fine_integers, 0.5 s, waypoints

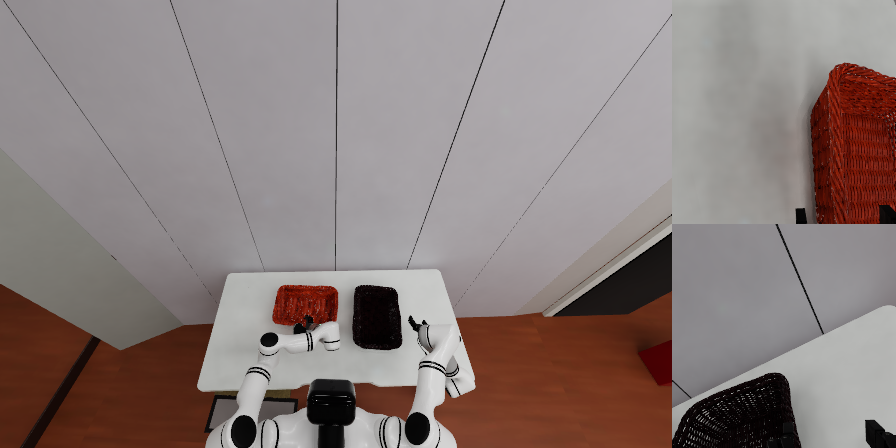R 421 -374 164, 86 10 -51, -13 -91 -39, 62. L 425 120 98, 44 38 -81, 88 -3 46, 61. Camera -58 -9 1330, 67 -1 -74, 0 -100 1
42096,-37359,16420,-24658,4412,-13681,6200,42506,12019,9797,20058,21355,9338,6144

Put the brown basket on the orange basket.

42555,-36095,15633,-25058,4108,-11804,6200,41088,15684,16231,20097,21261,9461,6198
